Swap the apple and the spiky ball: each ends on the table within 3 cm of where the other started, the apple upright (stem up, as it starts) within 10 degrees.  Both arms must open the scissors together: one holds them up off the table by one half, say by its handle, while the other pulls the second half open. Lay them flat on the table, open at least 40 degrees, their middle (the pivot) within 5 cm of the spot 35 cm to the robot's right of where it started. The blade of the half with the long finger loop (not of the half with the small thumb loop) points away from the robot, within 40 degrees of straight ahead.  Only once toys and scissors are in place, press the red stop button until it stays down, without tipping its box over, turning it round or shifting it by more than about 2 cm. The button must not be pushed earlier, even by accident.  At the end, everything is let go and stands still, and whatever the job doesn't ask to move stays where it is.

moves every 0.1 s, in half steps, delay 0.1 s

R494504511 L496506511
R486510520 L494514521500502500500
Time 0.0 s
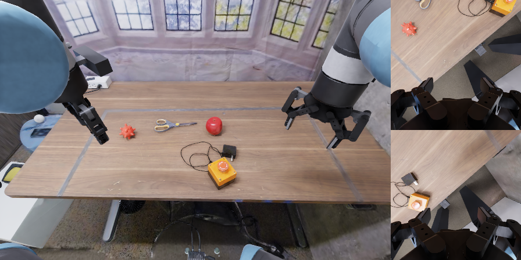C547 R566584319500600497574498432085 L441579321501600501574500433085

R468522549 L484534552500508500500
R451536576 L475552581500512500500
R428550611 L464574615500516500500
R412562636 L455594642498520502500
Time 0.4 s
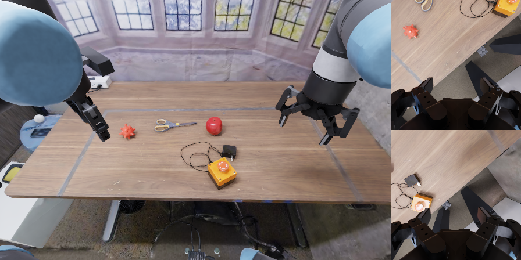C547 R563586324500600497574498432085 L440582327501600501572500431085

R398572654502500500500 L449606661498522502500
R390578665 L445614673498522502500
R385580670 L443618676498524502500
R382582673 L442620680500524500500
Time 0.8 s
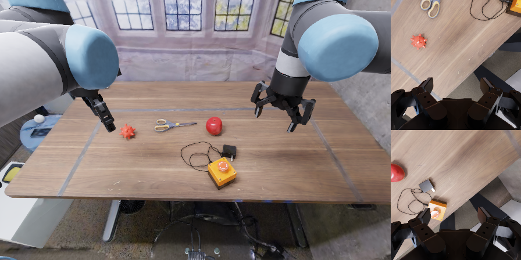C547 R552593341500600497574498432085 L435594345501600501566500425085

R382582673502500500500 L442622680500524500500
R382584673 L442624680500524500500
R382586673 L444628667500524500500
R384588672 L449630655498522502500
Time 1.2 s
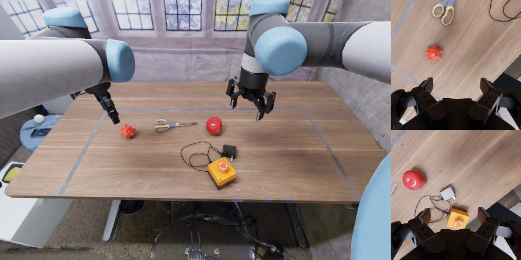C547 R539602362500600498574499432085 L428608367500600501558500419085

R391594661502500500500 L459626623498520502500
R398600652 L468620594498518502500
R416602621 L478600561500514500500
R436604594 L486580534500510500500
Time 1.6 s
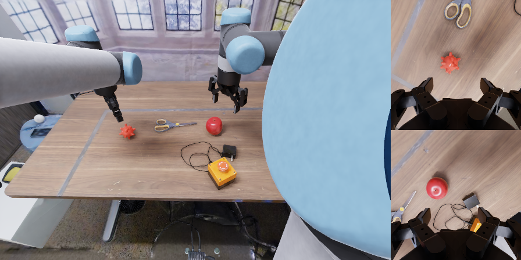C547 R526613382500600499574499432085 L423622383500600500551500414085

R456590559 L491554517500506500500
R473574534 L495534507
R485552517 L496522501
R491534506 L496514497
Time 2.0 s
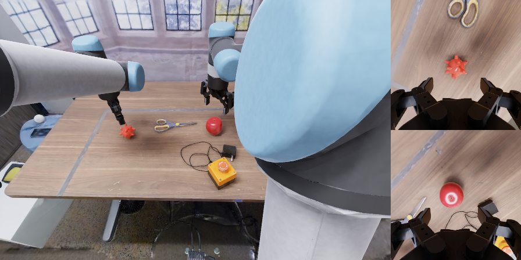C547 R520623391500600500574500432085 L422629387500600501548501412085

R495520503 L497510495
R496512499 L497510495
R496510497 L497508495
R496508497 L499506496
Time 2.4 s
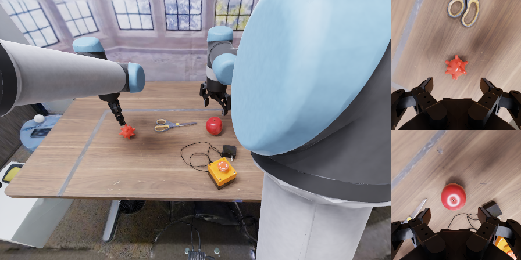C547 R519625392500600500574500432085 L422630387500600501548501412085

R498506498 L498504498
R498506498
R500504498
hold
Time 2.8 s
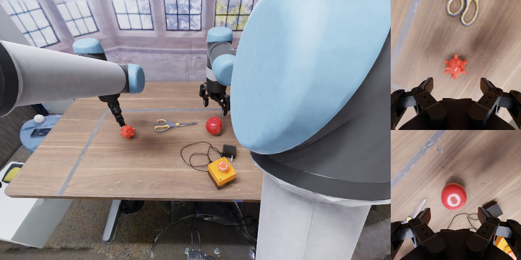C547 R519626392500600500574500432085 L422631386500600500548500412085

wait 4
R500510500 L505510505500506500500
R502522502 L509524508500514500500
R502550502 L510554510500512500500
R503574505 L512582510500510500500
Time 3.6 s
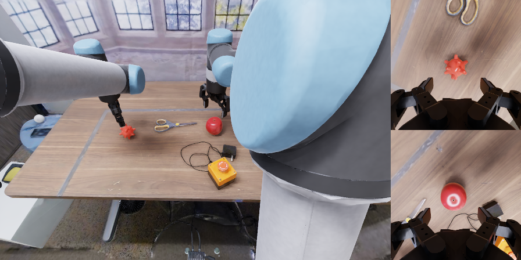C547 R519628392500600499574500432085 L422632387500600500546500411085

R503596505 L511602508500506500500
R503608505 L509612506
R502610502 L506598501
R502608502 L506580501
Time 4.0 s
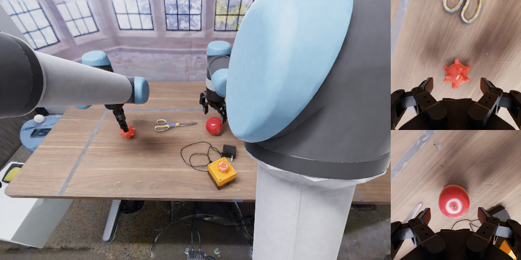C547 R519638392500600499574500432085 L423642388500600500544500410085

R502590500 L504554499
R502572500 L504534499
R502548500 L504518499
R502528500 L504510499
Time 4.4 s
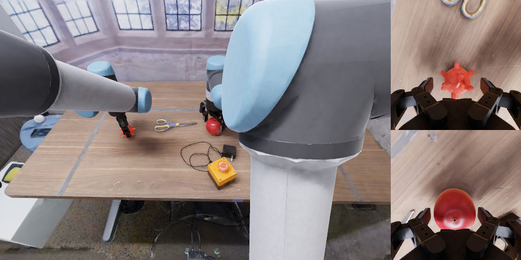C547 R519649392500600499574500432085 L423650388500600500543500410085

R502514500 L504506499
R502506502 L504504499
hold
hold
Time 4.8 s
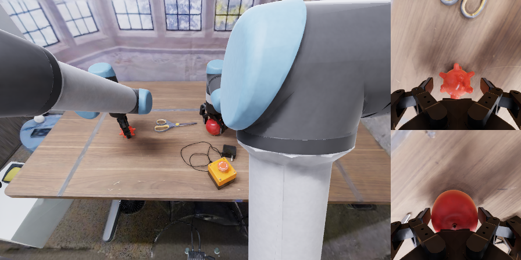C547 R519652392500600499574500432085 L423651388500600500543500410085

hold
hold
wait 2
R500496500502500500460 L498498500500500500460
R500496500502500500460 L498498500500500500460
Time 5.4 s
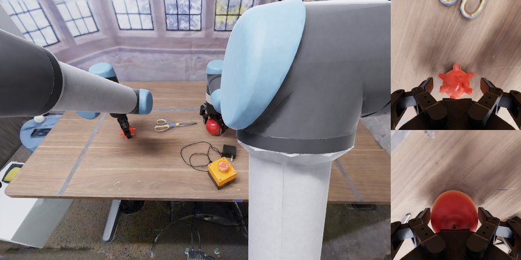C547 R519652392500600499574499432085 L423651388500600500543500410085

R500496500502500500460 L498498500500500500460
hold
R500498500500500500460 L500498502500500500460
R500498500500500500460 L500498502500500500460
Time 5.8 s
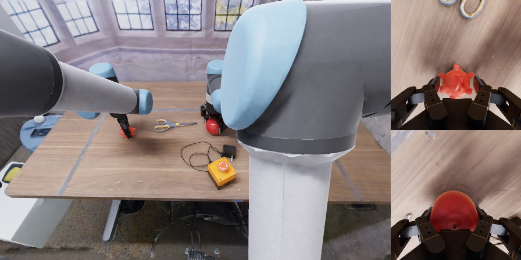C547 R519652393500600500574500432070 L423651388500600500543500410054

R500500500500500500460 L500496502500500500460
R500500500500500500460 L500498502500500500460
R500486500 L500484502500500500460
R500474500 L500472502500500500460
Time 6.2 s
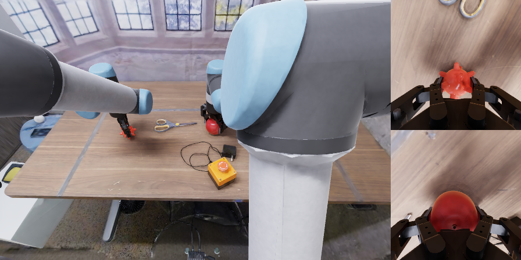C547 R519652393500600500574500432070 L423651388500600500543500410044

R508438500 L508438501500500500460
R516404499 L516404503
R559382501 L558384507
R598372500 L598372508
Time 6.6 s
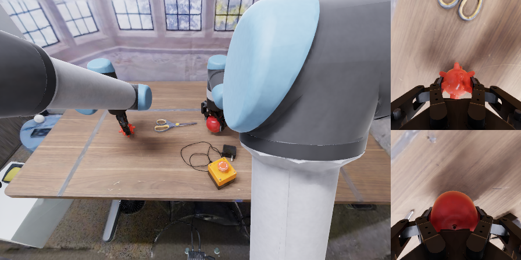C547 R520646392500600500574500432070 L424646387500600499543499410043

R644390501 L643388510
R677414501 L677408513
R699442501 L697434512
R712466497 L711454513
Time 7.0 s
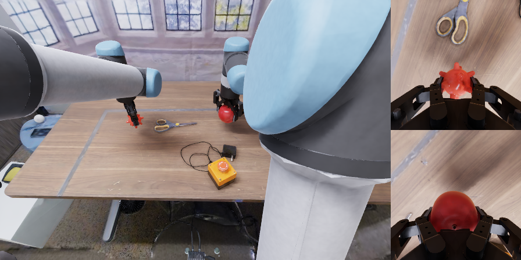C547 R535632392500600500574500432070 L438633388500600499543499410043

R710484497 L717470512
R704492495 L722480511
R678498495 L724488511
R656500494 L724494511
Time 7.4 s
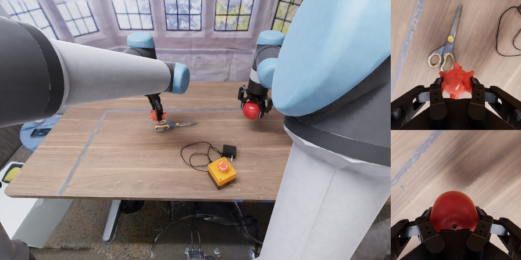C547 R560629392500600500574500432070 L464629390500600499543499410043

R619500496 L724504511
R588502496 L724510509
R556502496 L718530510
R533502498 L714548509
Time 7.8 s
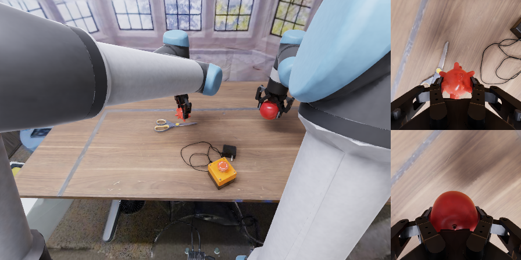C547 R576629392500600500574500432070 L490628391500600500543500410043

R516502499 L684574508
R508502501 L655594507
R504502501 L609600504
L573600501
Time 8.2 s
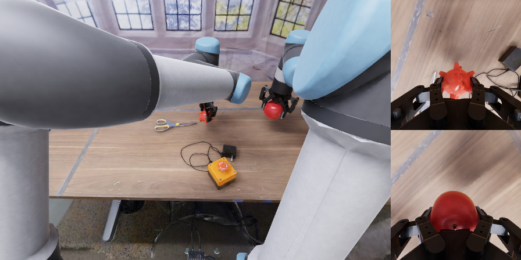C547 R579629392500600500574500432070 L512636392500600499543500410043

L545584500
L526568501
L514552501
L508542500
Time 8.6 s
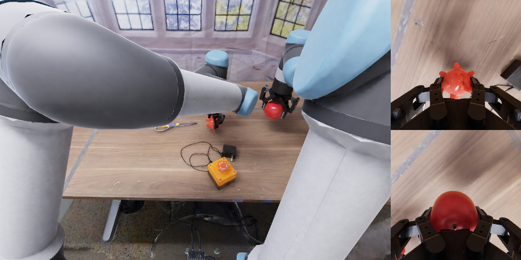C547 R580629392500600500574500432070 L518646393500600500543500410043

L504530499
L505522497
L505514497
L503510496
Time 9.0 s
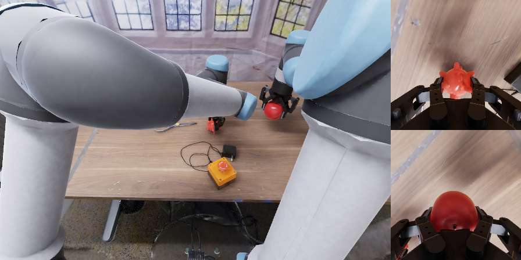C547 R580629392500600500574500432070 L519649393500600500543500410043

L503508496
L503508496
L502506498
L502504498
